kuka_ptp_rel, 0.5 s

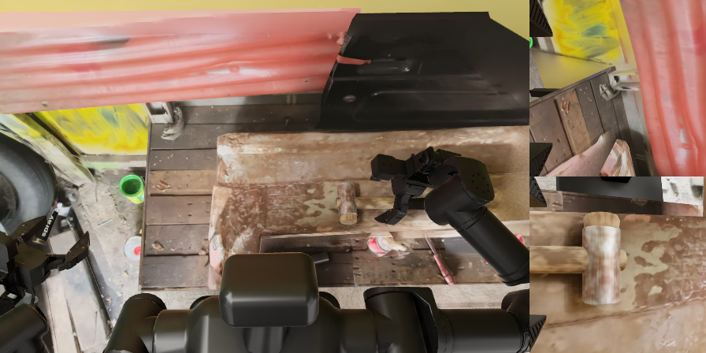R joints 11 -78 -15 -133 -15 46 88, 326 -297 213, -10 34 -93, 99 -4 -12, 108. L joints 37 25 82 -146 27 66 -72, 266 454 301, 76 -30 -58, -36 -93 1, 108. Camera 11 1 1297, 34 -1 -94, -3 -100 0

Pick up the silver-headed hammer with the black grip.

R: PTP_REL {A1 0.72, A2 0.21, A3 -0.77, A4 0.24, A5 -0.06, A6 -0.60, A7 0.27}
R: GRIP(104.3)
